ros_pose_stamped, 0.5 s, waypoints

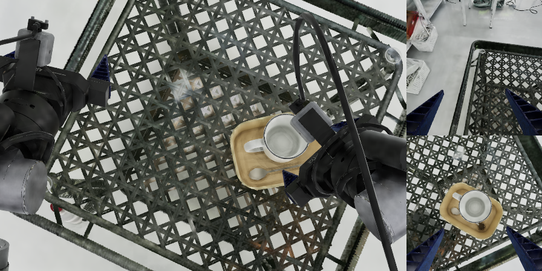R 331 -170 153, 32 34 -89, 74 -67 1, 103. L 442 211 207, 81 -14 -57, -16 -99 2, 103. Camera 166 -16 1118, 18 2 -98, 9 -100 0
right_pose: {position: {x: 0.3315, y: -0.1696, z: 0.1528}, orientation: {x: -0.888, y: -0.394, z: -0.220, w: 0.093}}
right_gripper: {position: 0.1034}
left_pose: {position: {x: 0.4421, y: 0.2107, z: 0.2067}, orientation: {x: 0.884, y: -0.067, z: 0.461, w: 0.044}}
left_gripper: {position: 0.1034}

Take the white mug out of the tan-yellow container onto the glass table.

right_pose: {position: {x: 0.3596, y: -0.1401, z: 0.0694}, orientation: {x: -0.882, y: -0.414, z: -0.203, w: 0.094}}
